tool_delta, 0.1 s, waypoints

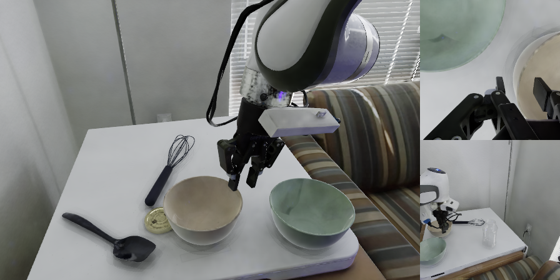R 57 353 432, -18 98 -11, -86 -21 -46, 40. Camera 447, -1 51 86, 100 2 0

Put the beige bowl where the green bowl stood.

R489504526501499499501
